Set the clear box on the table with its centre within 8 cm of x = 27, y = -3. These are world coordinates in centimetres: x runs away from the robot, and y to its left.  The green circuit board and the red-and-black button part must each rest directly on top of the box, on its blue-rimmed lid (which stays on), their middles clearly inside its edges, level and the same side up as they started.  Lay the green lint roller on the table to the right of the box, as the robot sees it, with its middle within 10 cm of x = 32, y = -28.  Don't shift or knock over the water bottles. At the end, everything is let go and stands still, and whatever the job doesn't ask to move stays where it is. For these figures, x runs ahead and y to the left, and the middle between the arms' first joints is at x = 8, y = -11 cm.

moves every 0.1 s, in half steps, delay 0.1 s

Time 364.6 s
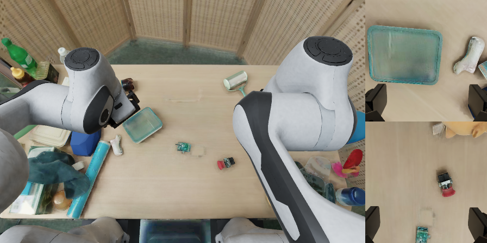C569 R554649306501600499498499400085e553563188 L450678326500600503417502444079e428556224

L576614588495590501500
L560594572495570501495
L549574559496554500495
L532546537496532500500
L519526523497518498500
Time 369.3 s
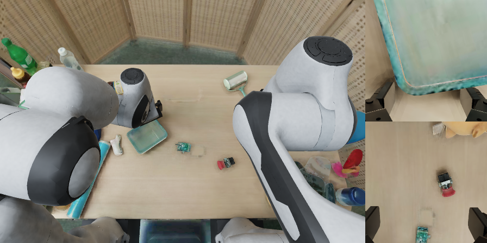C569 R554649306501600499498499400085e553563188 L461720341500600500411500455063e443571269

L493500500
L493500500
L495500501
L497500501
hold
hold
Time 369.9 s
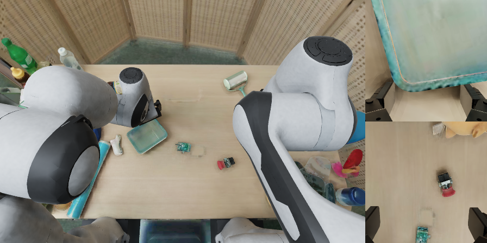C569 R554649306501600499498499400085e553563188 L460720341500600500411500454063e442571269

hold
hold
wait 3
L498486496499502502500
L499474490
L505472468
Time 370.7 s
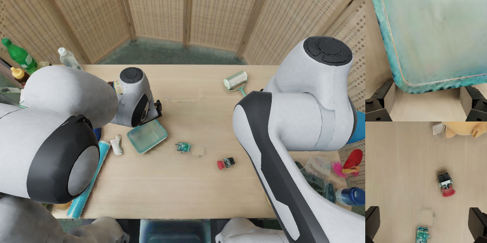C569 R554649306501600499498499400085e553563188 L461720341500600499411500455063e442571269

L508472447
L514474420
L517476399
L519476386
L523476384
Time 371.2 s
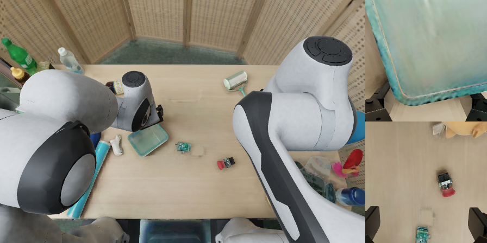C569 R554649306501600499498499400085e553563188 L463720334500600497410499457063e442569266

L523476384
L524476387504498500500
L525476389505498499500
L526476390507496500500
L526478395507496500500
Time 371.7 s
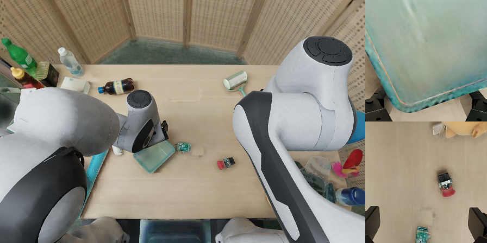C569 R554649306501600499498499400085e553563188 L469719315500600496409498458063e443564257

L525478397507496500500
L521480413505496499500
L514480427505496499500
L506480450505496499500
L498482467505496499500
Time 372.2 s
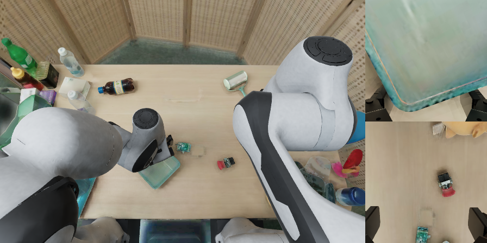C569 R554649306501600499498499400085e553563188 L473719302499600496409498458063e443562251

L497484477505494499500
L497484482505494499500
L497484482505494499500
L497484482505496499500
L497486482505496499500
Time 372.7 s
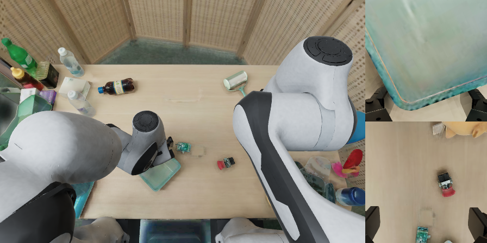C569 R554649306501600499498499400085e553563188 L473718301500600497410498457063e443561250

L496488486
L497492494
L496496500
L497502505
L499504506
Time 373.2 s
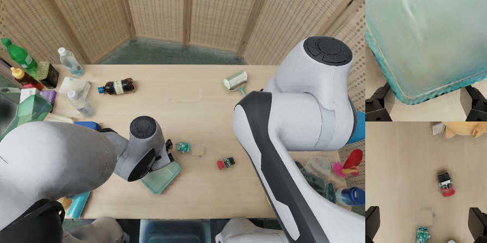C569 R554649306501600499498499400085e553563188 L473716298500600500410500456063e441560246

L500506504
L502506504
L502506504
L502506504
L502506504
L502506504
L502506504
L502506504
L502506504
L502506504
L502504504
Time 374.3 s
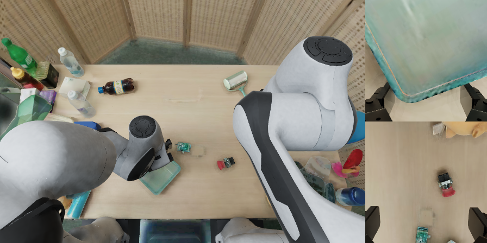C569 R554649306501600499498499400085e553563188 L473716299500600499410500455063e441560246

hold
hold
hold
hold
hold
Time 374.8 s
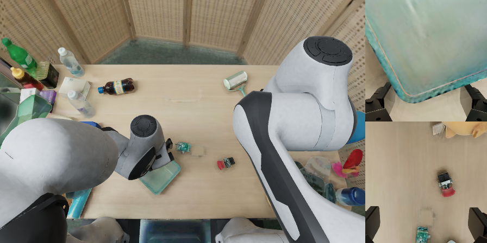C569 R554649306501600499498499400085e553563188 L473717299500600499410500455063e441560247

L494484510
L487472523
R486514501 L485438526
R474528501 L482408524
R448554502500502500495 L465364517
R423580502500504500495 L447332511500498500500
R395610502499506502492 L407328502503478499500
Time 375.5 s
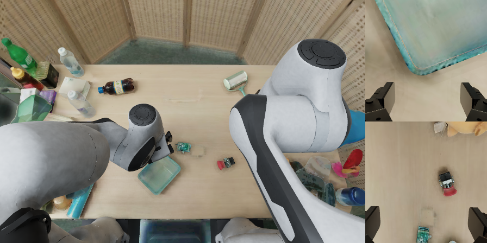C569 R551652306501600501498501400082e553563189 L472707304499600498411499455063e437558240

R380628504496506502500 L371338495503460499500
R372640505496506502492 L340366486503446499500
R370644506495506501495 L322392476503438499500
R370644506495506501491 L320412468502436501500
R370644506494506503500 L326420466502436501500
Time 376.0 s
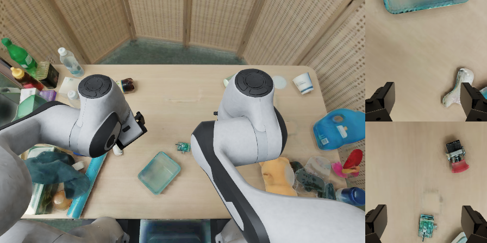C569 R531672307502600503496503400072e551559200 L448681308500600498425499433063e423556213

R372642505494506503492 L334422467502438501500
R372640505493508505500 L340422470503440499500
R384626505493508505494 L359428472503446499500
R394610508493506505500 L377432477502452501500
R418586510494504503500 L413446479500462500500
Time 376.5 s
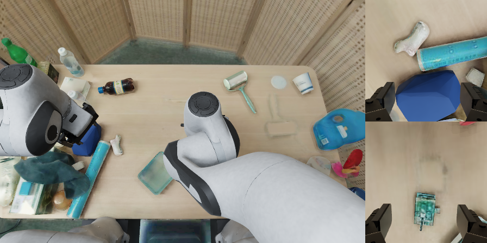C569 R510694307501600502493503400062e546556224 L417669306500600499455500411063e422560197

R437566512 L440458484499472502500
R460544509 L471474483497482501500
R475526507 L489484482497490501500
R484516504 L500490484
R489510503 L503492483
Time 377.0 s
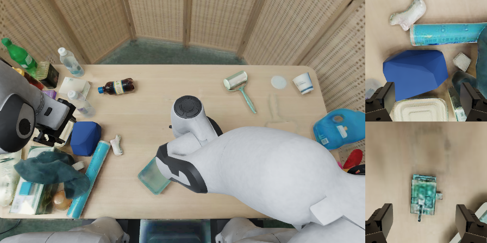C569 R502703308499600500491500400061e542557239 L406663306500600500468500405063e424560194

R489510503 L503492483
R490510501 L503492483
R490510501 L502492485
R493510500 L502492489
R495508501 L501492494
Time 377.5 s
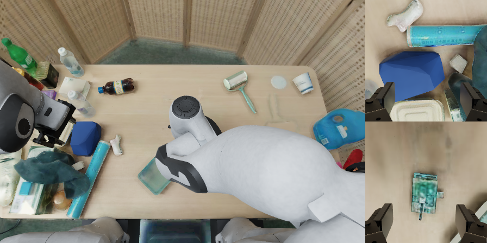C569 R501703308500600500491500400061e542557239 L407663305500600498469498405063e424561194

R497506501 L500496496
hold
L502504497
L502506497
R502496501 L502506497
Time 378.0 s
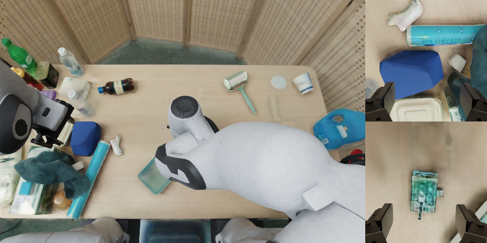C569 R500705308500600500492500400061e542558242 L406662304500600499470499405063e424561192

R502496501 L501506498
R503496499 L500504500
R503498499
R503498499
R503498499
R503498499
R503498499
R503498499
R503498499
R503498499
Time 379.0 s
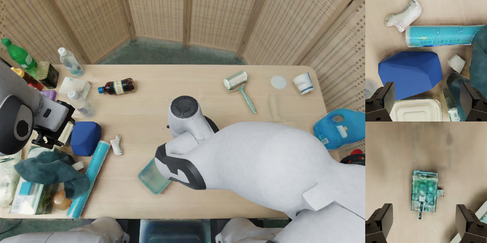C569 R500705308500600500492500400061e542558242 L407662304500600499470499405063e424561192

R503498499
R503498499
R503498499
R507516500501504498500
R512534500501508498500
R510556499500508500500
R507576495497506501500
R503576495496504502500
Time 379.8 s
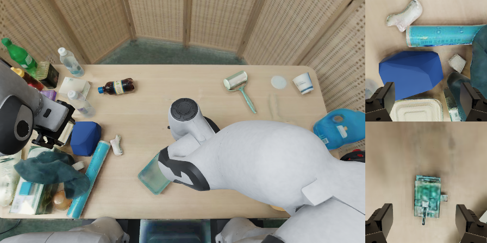C569 R502707309501600502489502401061e542558243 L407662304500600499470499405063e424561192

R498570496494502503500
R493556496495502504500
R491542499
R489528503
R488520505
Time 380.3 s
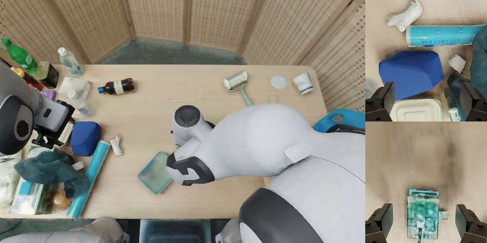C569 R503715307501600501487501401061e541561253 L407662304500600499470499405063e424561192

R489514507
R489514507
R492514507
R492514507
R493514505
R494512503
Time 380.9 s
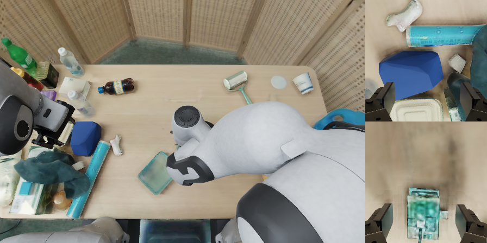C569 R502716308500600501487501401061e541562254 L407662304500600499470499405063e424561192

R495508501
R497504501
hold
R502496501
R502494501
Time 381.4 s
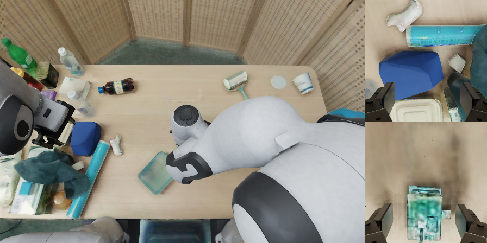C569 R501718308500600500487500401061e540563257 L407662304500600499470499405063e424561192

R503494499
R503494499
R503494499
R503494499
R503494499
R503494499
R503494499
R503494499
R503494499
R503496499
R502496497
R503498495
R503500495
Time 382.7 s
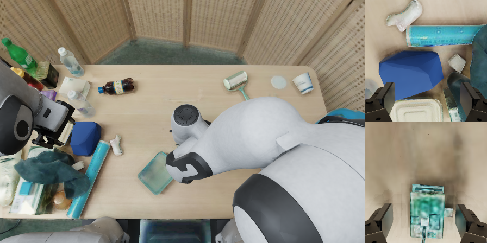C569 R501718309500600501487501401061e540563256 L407662304500600499470499405063e424561192

R504500493
R504502493
R503500495498500499460
R502500497498500499460
R500500500498500499460
R500500500498500499460
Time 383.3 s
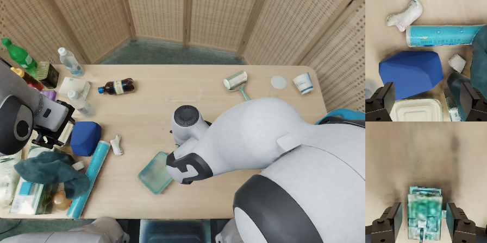C569 R502718308500600500487500401037e540563256 L407662304500600499470499405063e424561192

R500500500498500499469
R498502499500500500469
R497500501500500500469
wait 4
R497478501
R497456501
R492414493
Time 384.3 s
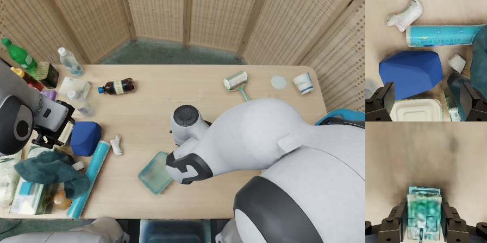C569 R502717308500600500487500401032e540562254 L407662304500600499470499405063e424561192

R488378489500504500490
R457390447502524501490
R426416409504546500490
R401456371504560500490
R389488348503568499490
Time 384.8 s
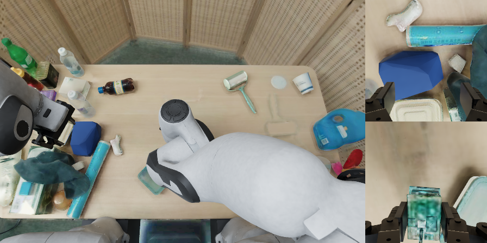C569 R492701301500600500474500404032e541557236 L407662304500600499470499405063e424561192

R396502357500566500490
R405504373499562502490
R428518412498550503490
R448530442498538503490
R469536473498524503490
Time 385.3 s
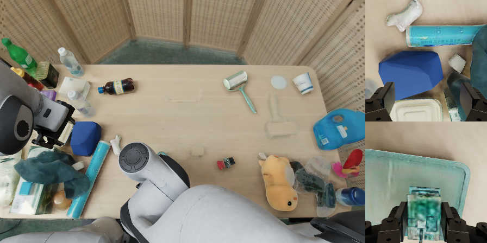C569 R474700275502600501441502419032e538556225 L407662304500600499470499405063e424561192

R480544491497514505490
R486546501497506505490
R489546503494504506490
R489542503494502506490
R488538505496502507490
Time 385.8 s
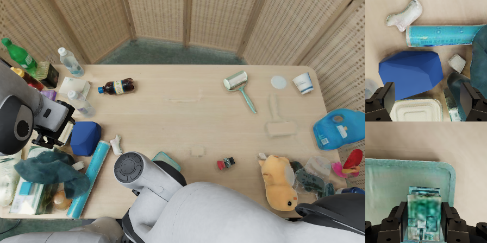C569 R472704273503600502435503424032e536557229 L407662304500600499470499405063e424561192

R488530505497502505490
R488524505497502505490
R488518505497502505490
R487516506496502507490
R488514509496502507490
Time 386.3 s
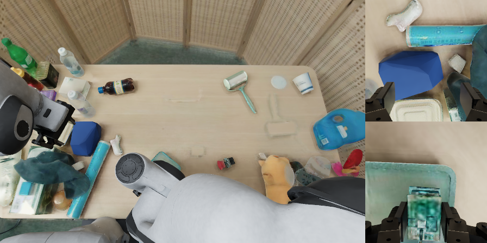C569 R472707272503600501435503424032e535558233 L407662304500600499470499405063e424561192

R490514506497502505490
R494514503
R495508501
R493502500
R495498501
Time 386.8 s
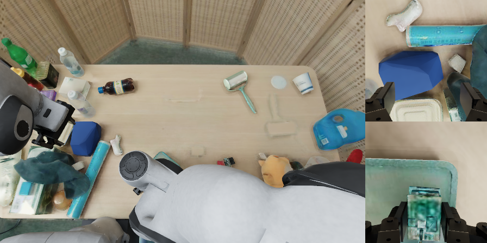C569 R471709273500600500434500425032e534558237 L407662304500600499470499405063e424561192

R496498500
hold
hold
hold
hold
R501498498500500500523
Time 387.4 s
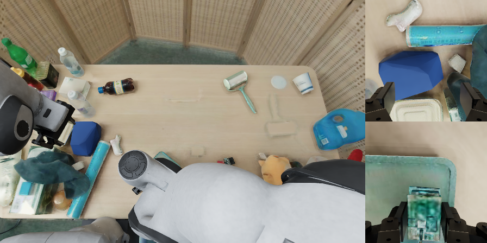C569 R470709273500600500434500425032e534559238 L407662304500600499470499405063e424561192

R501498498500500500523
R501498498500500500523
R501498498500500500515
R501496498
hold
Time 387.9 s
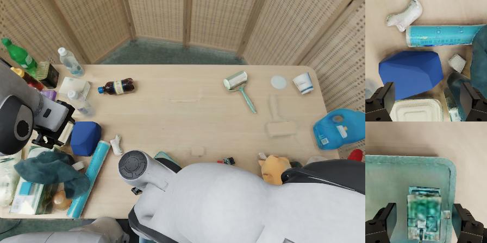C569 R470709273500600500434500425054e534558237 L407662304500600499470499405063e424561192

R501496498
R501496498
R501476498
R501456498
R505418503
R510382506505496496500
R558388520509476496500
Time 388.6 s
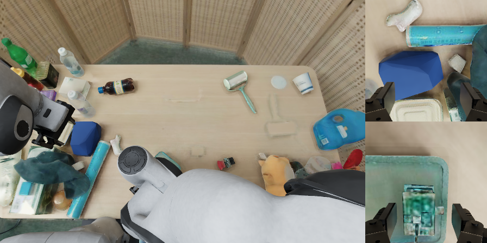C569 R469705273499600496433496426054e536558233 L407662304500600499470499405063e424561192

R604408528510458499500
R652450537511444502505
R683490539509438501505
R697516535507434500507
R694528529504434500500
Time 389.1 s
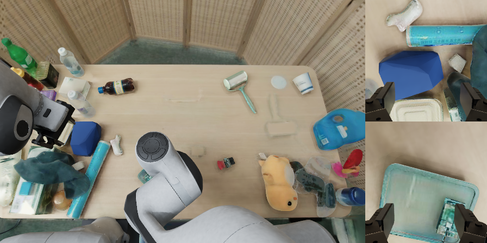C569 R487693279500600498457498410059e545556212 L407662304500600499470499405063e424561192

R685528531505432503505
R683526534506430501500
R682522541509430501505
R685522544512430500500e282576402
R684520542512432495500e285574433
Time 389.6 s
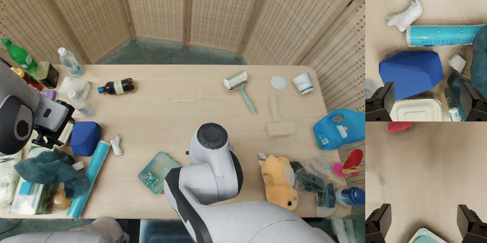C569 R515699285497600495495495400065e544558207 L407662304500600499470499405063e424561192

R692522535511434493500e320558479
R677522529509444492500e363542509
R655518520507454492500e409526530
R609512507502470492500
R558506499501486494500
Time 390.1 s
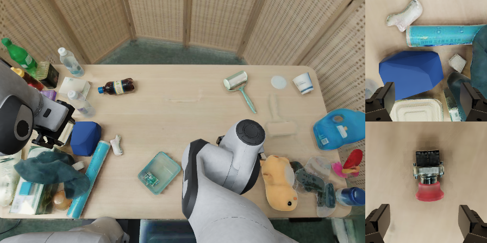C569 R539702291498600499526500404066e523563205 L407662304500600499470499405063e424561192

R523502497502492497500
R508502493502496497500
R509500496
R509500496
R509500496
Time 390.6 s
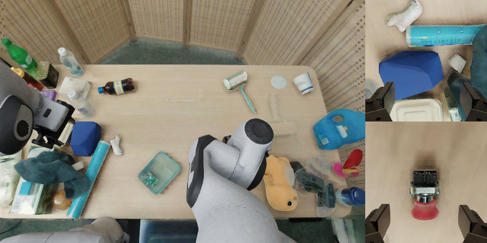C569 R543703291499600499530499405066e521563208 L407662304500600499470499405063e424561192

R511498497
R514498496
R513498498
R510498499
R506498501
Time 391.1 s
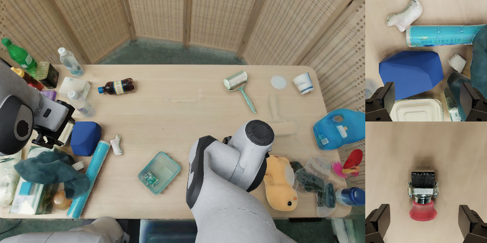C569 R543703291499600499531500405066e520564207 L407662304500600499470499405063e424561192

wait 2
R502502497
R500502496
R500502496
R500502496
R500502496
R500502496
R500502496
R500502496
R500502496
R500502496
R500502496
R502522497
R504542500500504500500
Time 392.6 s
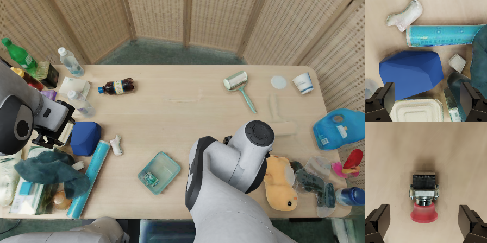C569 R544702291500600500531500405066e520564207 L407662304500600499470499405063e424561192

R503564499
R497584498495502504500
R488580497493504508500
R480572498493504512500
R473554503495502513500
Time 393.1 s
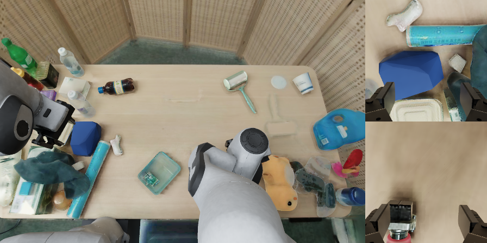C569 R548711290506600502530501405066e524560221 L407662304500600499470499405063e424561192

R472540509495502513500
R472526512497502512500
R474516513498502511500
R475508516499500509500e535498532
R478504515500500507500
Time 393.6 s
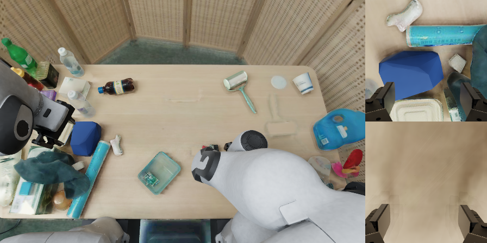C569 R547717289503600500530499405066e536558236 L407662304500600499470499405063e424561192

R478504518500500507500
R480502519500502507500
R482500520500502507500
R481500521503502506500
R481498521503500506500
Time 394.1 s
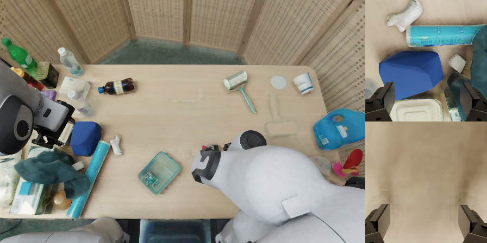C569 R547717289502600499530498404066e537558237 L407662304500600499470499405063e424561192

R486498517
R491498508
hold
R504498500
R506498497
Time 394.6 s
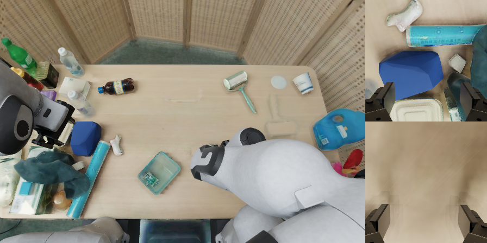C569 R544717292499600500529501404066e540558239 L407662304500600499470499405063e424561192

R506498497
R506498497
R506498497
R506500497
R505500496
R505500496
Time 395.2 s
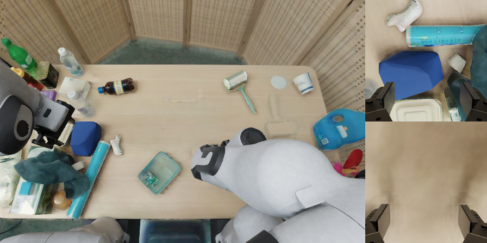C569 R544717292499600500529501404066e540558239 L407662304500600499470499405063e424561192

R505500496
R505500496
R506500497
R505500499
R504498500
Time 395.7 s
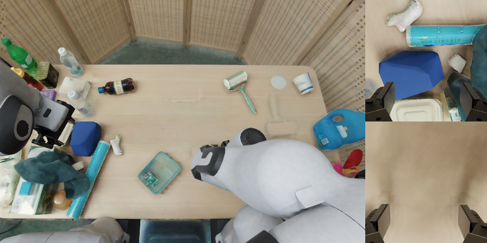C569 R544717291499600500530500405066e540558239 L407662304500600499470499405063e424561192

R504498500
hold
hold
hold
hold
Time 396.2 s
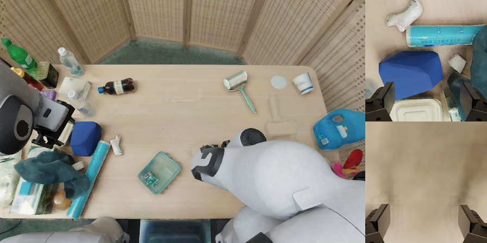C569 R545717291500600500530500405066e539558239 L407662304500600499470499405063e424561192

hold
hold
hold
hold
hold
